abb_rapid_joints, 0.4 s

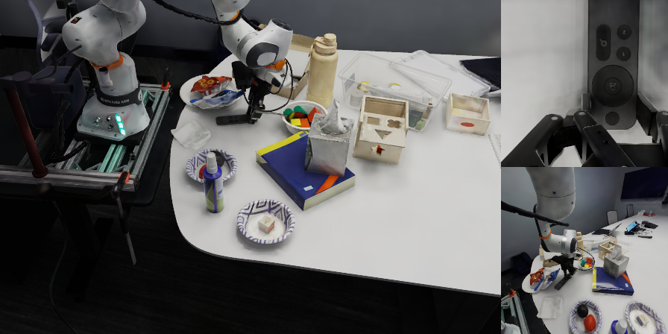R joints -26 33 39 -137 -36 143 29, 379 132 13, -27 -7 -96, -23 97 0, 47. Camera 505 -1120 969, -7 72 -69, 99 10 0
MoveAbsJ [-25.9,33.1,38.6,-137.4,-35.8,143.2,29.1], vmax, fine, tool0;
g_MoveTo 47.2;

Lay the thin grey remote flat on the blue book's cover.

MoveAbsJ [-26.1,32.8,39.1,-137.5,-35.5,142.8,28.8], vmax, fine, tool0;
g_MoveTo 7.1;
